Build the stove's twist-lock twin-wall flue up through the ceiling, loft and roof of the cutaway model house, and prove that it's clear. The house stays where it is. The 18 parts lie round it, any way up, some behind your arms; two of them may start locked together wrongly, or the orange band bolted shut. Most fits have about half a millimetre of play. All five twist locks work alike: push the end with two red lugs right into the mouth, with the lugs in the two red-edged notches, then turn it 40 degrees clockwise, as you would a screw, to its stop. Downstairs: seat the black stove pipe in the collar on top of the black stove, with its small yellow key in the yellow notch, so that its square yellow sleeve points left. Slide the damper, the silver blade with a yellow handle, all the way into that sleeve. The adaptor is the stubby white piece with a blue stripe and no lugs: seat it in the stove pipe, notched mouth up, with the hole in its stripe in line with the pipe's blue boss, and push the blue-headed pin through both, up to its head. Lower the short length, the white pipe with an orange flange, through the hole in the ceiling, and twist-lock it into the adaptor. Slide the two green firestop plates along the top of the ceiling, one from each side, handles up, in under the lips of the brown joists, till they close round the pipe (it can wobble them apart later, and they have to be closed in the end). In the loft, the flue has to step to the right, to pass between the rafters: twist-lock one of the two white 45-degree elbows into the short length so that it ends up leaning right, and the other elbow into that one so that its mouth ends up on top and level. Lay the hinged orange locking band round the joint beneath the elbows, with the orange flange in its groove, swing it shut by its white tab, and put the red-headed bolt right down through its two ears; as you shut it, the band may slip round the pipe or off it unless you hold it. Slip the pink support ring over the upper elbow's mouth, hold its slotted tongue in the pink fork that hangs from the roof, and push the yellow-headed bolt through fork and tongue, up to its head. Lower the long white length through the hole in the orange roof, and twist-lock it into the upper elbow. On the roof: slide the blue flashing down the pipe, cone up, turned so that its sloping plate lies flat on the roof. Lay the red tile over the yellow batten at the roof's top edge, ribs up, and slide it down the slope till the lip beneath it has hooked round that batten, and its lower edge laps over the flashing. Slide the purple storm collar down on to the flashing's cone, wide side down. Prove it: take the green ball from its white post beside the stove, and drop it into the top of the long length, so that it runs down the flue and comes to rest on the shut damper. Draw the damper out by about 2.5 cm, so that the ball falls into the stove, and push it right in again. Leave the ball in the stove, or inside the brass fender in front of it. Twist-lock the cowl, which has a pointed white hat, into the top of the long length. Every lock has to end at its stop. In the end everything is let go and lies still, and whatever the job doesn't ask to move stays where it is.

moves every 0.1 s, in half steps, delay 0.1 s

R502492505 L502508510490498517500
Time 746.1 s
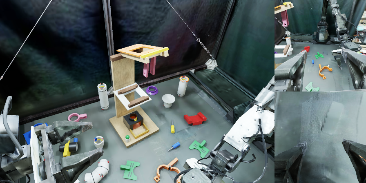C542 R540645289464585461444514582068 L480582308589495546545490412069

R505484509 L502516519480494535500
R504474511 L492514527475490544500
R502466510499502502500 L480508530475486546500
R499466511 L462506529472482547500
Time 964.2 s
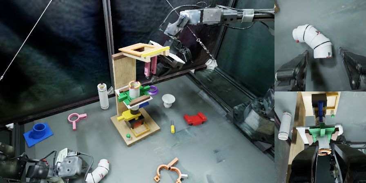C542 R511604380458587474552499414020 L465654315569570518509516402060

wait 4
L498502504
L498502504
hold
hold
hold
L499502502504502502460
L499502502504502502460
L497502503504502502460
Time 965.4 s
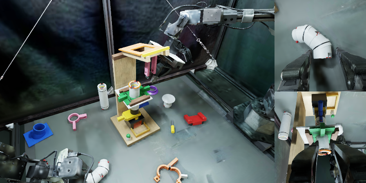C542 R511604380458587474552499414020 L465654315568571518508517402035

L497500501502502501466
L499500502502500501466
L499500502500500500466
hold
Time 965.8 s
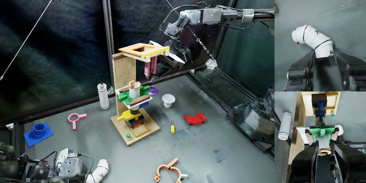C542 R511604380458587474552499414020 L465654315568571518507518402035

hold
hold
hold
R526496486513484501532
R553490471526468501532
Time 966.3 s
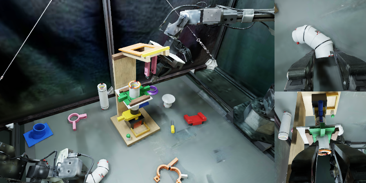C542 R512604381458587475553501415032 L465654315568571518507518402035

R571492465533460500520
R575496457534456498500
R568504467532458497500
R561508473530460496500
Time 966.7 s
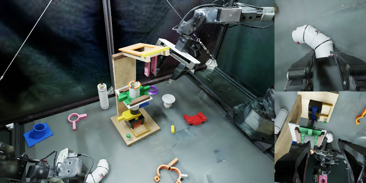C542 R523600375462591483571518432051 L465654315568571518507518402035

R551516480531462495500
R544518481532462497500
R536522484533462495500 L502484501
R531520486532462497500 L501468498
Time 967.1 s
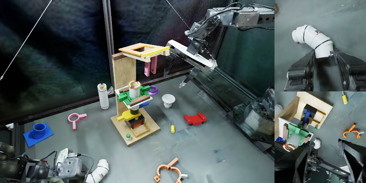C542 R531601373464593493583528453051 L464654315568571518508517402035

R524520487532460497500 L508458530508492497490
R521522488532460497500 L515454562515484496490
R517522488532460497500 L522450591518470495490
R514520489532460497500 L527444605519462493490
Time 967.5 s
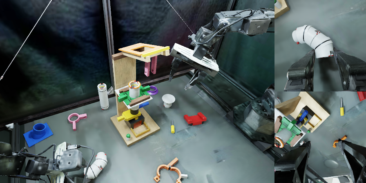C542 R534602371465594502591535478051 L464649323565571528519521404035

R509520489532460497500 L531434614516452490490
R505520489534460498500 L532426616512446488490
R504520486537458497500 L536422603501444483490
R502518486538456498500 L540422586494442480490
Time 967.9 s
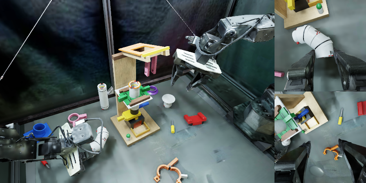C542 R535603369463592512593537505051 L467640342554567551549524416035

R498514481540452499500 L547428561484446477490
R494514480540448499500 L556434537475450473490
R491512476542448500500 L560446512472462474490
R494514484529466498500 L555458499477478478490
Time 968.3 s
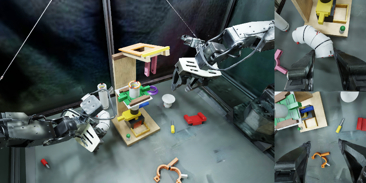C542 R534604366457588521586533539051 L473631351544569558576507435035

R493514481529464498500 L563462487472482479490
R490514478534458498500 L572458478470484475490
R486512467539448500500 L580456469468488474490
R483512459541446501500 L578458463471494476490
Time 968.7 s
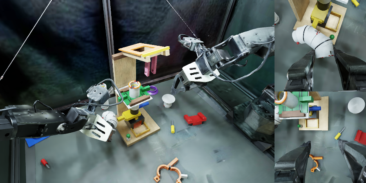C542 R532603362450583526574525563051 L481628347545575548583486446035

R483512459544446500500 L574458464473496477490
R483510455543448502500 L567458465476500480490
R484512449543448502500 L564458466480502482490
R483508446543446502500 L562458467482504481490
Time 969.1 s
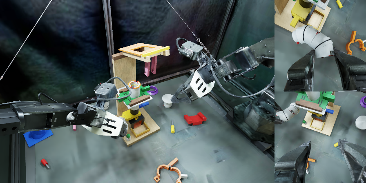C542 R529602355439574528551510586051 L490625341551578536582468453035

R485508442543446502500 L561458464484504482490
R486506439542448504500 L561456464484504482490
R488508435544448505500 L559454463484506482490
R492506430543446507500 L559452463484506482490
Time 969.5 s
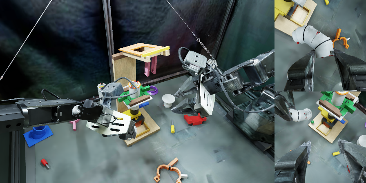C542 R527601345428566524522489597051 L497621335557578526579456458035

R496506428543446507500 L558450461484508482490
R498508424543448507500 L559448459484508482490
R501506421542448508500 L562446456483510479490
R507508417542448508500 L562442451483512479490
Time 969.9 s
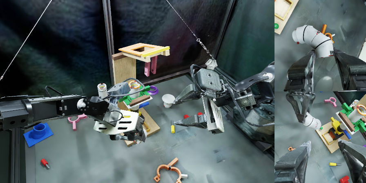C542 R526599333419557515494467594051 L505617329564576514575444463035

R510508416542448510500 L563438450481512478490
R514508423537452510500 L557440452483510479490
R514510432535458510500 L553440456487512481490
R509514456524474505500 L544446463490510482490
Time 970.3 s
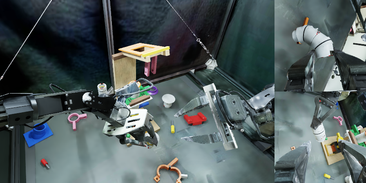C542 R527598321413549503473447581051 L513611321570571501568433469035

R506516477513488500500 L539448467492510483490
R502518490507496499500 L535454472495508487490
R503514495505498498500 L531456475497508488490
R503514493 L524464480501506489490
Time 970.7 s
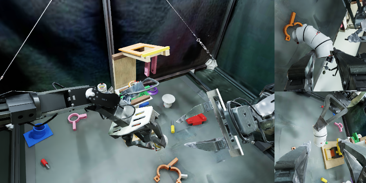C542 R528598319412548501470444577051 L517607317574567494563428471035

R503514495 L517470486502504492490
R503512495 L515474491503504493490
R502506496 L514472493503504493490
R502504501 L514474493505504494490
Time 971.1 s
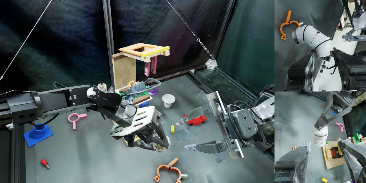C542 R528599318413548501469443576051 L517606317574567493563427472035

R502504501 L511474494506504492490
L510480493505504494490
L506484496
L503484497
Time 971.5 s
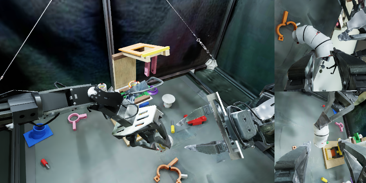C542 R528600318413549501469443576051 L519604316576565493561426470035

L500488500
L500494500
hold
hold
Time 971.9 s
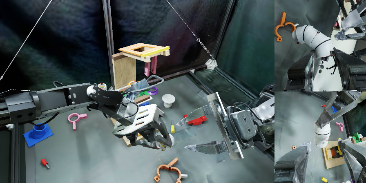C542 R528600318413549501469443576051 L519603316576564493560426469035

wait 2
R485508500498498499500
R471514500496498498500
R467516500
R466510506
R470502504495502502500
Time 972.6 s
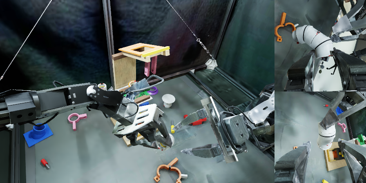C542 R525604317414550499466443575051 L519603316576564493560426469035

R471496500493502501500
R476494500495502502500
R475492502
R478494501
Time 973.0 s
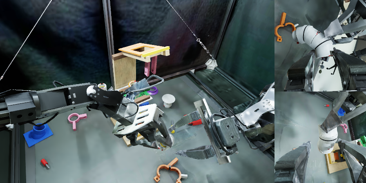C542 R522605317414551498465444575051 L519603316576564493560426469035

R475494502
R478492501
R482490501
R487488500
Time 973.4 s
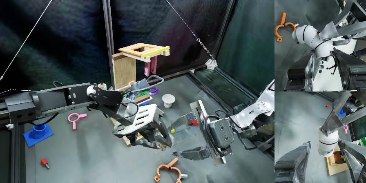C542 R520606317414551499466443575052 L519603316576564493560426469035

R488488501
R490488502
R489486499
R489486499
R492490503
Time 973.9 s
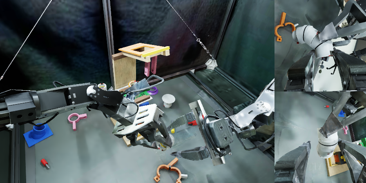C542 R520606317413550498466444576052 L519603316576564493560426469035

R494494504
R497496501
hold
hold
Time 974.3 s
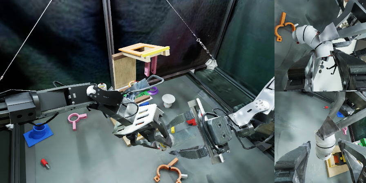C542 R519605317413550499467445576052 L519603316576564493560426469035

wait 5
R500500500500500500460
R500500500500500500460
R502502501500500500461
R501500498500500500464
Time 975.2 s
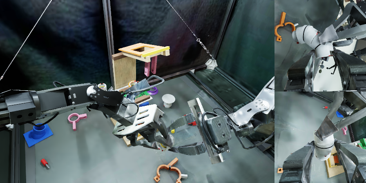C542 R519605317413549499467444576036 L519603315576564493560426469035

R503500499500500500464
R503500499500500500464
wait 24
L500502500500500500514
L500502500500500500512
L500498500500500500510
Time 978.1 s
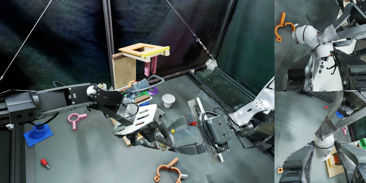C542 R519605318413550499467445577036 L519603316577564493559426469045

hold
hold
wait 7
L487490500498500499507
L472478503498500499507
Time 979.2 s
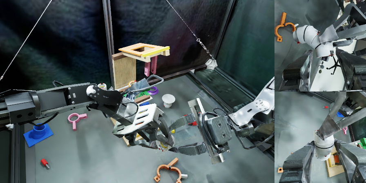C542 R519605317413550499467445577036 L519602315576564493559426469048

L455464506500500500500
L443460509502500501500
R498500490510484502490 L462474500516516508500
R498498479519468507490 L487494490527532513500
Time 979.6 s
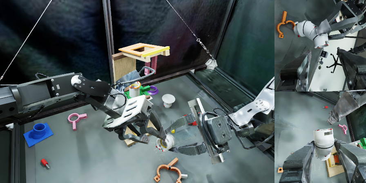C542 R519605317413549497466443575036 L511595316576565493559427465052

R499502473523460506490 L506504483535542516500
R501504478526460505490 L511508481536544517500
R499504484525462507490 L511512485537544519500
R499504484525462507490 L511510490537544519500
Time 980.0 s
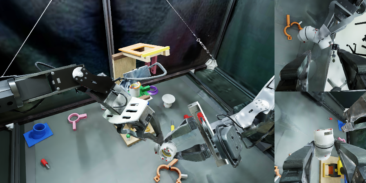C542 R519604311413547482452431554036 L512594313568573490552443436052

R500506487525462507490 L510510493539544520500
R501508489523464506490 L511508496540544518500
R500504491521468507490 L507508499525528514500
R501506494519470507490 L505508503510512507500
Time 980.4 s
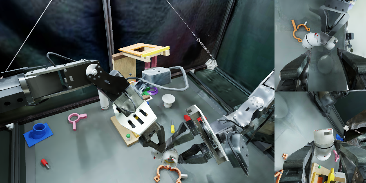C542 R520605307417546469446422530036 L514594311558581492538464415052

R502506496519472507490 L503508503
R501508498519472507490 L503510503
R501510498519474507490 L503510503
R501510498519474507490 L501510503
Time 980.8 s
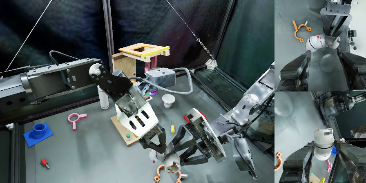C542 R520605305421546460446416510036 L514594311557582492537466414052

R503510499519472507490 L501506503
R503510499519472507490 L501506503
R501508503517474506490
R501510503518474508490
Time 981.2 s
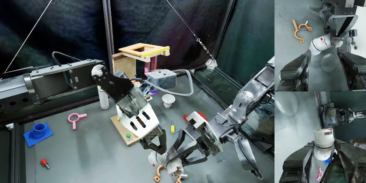C542 R521606303427548451450414490036 L514595311556582492537466414052

R501508503519470511490
R501506503519466511490
R500506504517466510490
R502504505517464512490
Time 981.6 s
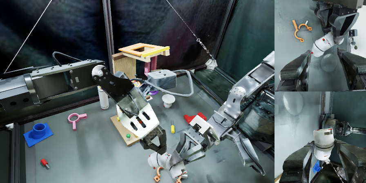C542 R523607303435550443462413467036 L514595311556582492537466414052

R501504507518464513490
R499504506517464515490
R498504508516466514490
R498502508512470512490
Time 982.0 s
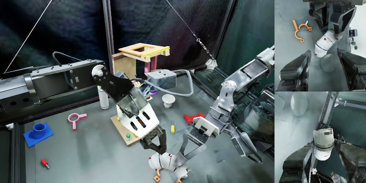C542 R524607303445552435481416449036 L514595312556582492537466414052

R498500510510472511490
R497498512510474511490
R496500514508476510490
R496500514507478510490
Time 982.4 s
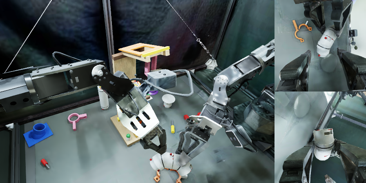C542 R526607305453553430498420441036 L514595312556582492537466414052

R496498514507480510490
R496500514505480509490
R495498515506480511490
R496500518504480511490
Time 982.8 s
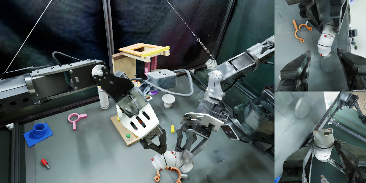C542 R527607306460554426513423437036 L514595312557582492537466414052

R498496519504478511490
R499496522505476513490
R497494521505476513490
R499496522503478512490
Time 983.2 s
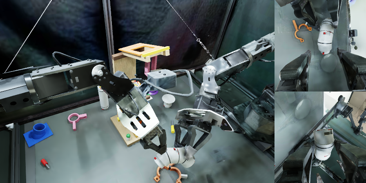C542 R528606309467554423530428437036 L514595312557582492537466414052

R496496514501486507490
R493500510
R491498505
R489500504
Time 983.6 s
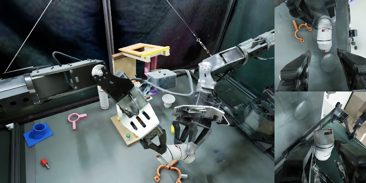C542 R529606311471554421536430438036 L514595312557582492537466414052

R489500504
R489500504
R492498503
R495498502
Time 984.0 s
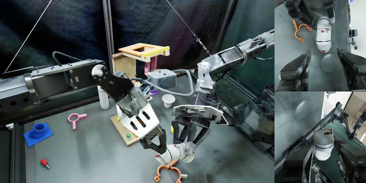C542 R528606311470554421536430438036 L514595312557582492537466414052

hold
hold
hold
hold
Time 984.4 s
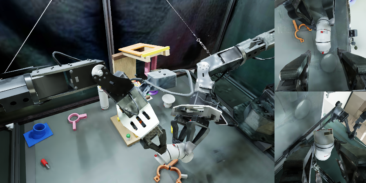C542 R528606311470554421535430438036 L514595312557582492537466414052

L512514499
L521526498499500497500
L522530495
L519532491
L516530485
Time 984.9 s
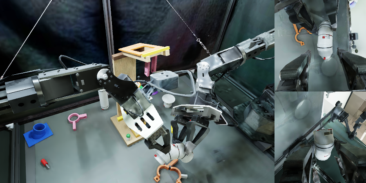C542 R528606311470554421535430438036 L517598313558581493538465414052

L512528488497504501500
L509524489
L508524488
L508522488
